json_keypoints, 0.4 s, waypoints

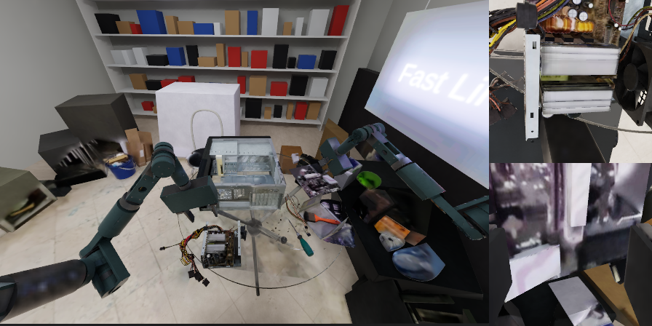R 759 -401 175, 48 0 -88, 85 26 46, 42. L 464 143 187, 3 -21 -98, 13 -97 21, 79. Base. Camera 104 2 695, 80 -1 -61, 0 -100 1
{"right": {"points": [701.7, -401.5, 280.2, 732.5, -409.3, 160.4, 785.0, -393.1, 188.8]}, "left": {"points": [460.1, 168.1, 303.7, 470.1, 94.6, 197.2, 457.5, 190.7, 175.9]}, "base": [0.0, 0.0, 0.000]}

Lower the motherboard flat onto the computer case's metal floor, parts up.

{"right": {"points": [677.3, -431.0, 280.0, 708.2, -440.4, 160.4, 761.1, -426.0, 188.9]}, "left": {"points": [460.1, 168.2, 303.7, 470.1, 94.2, 197.3, 457.5, 191.1, 175.8]}, "base": [7.1, 2.0, 0.039]}
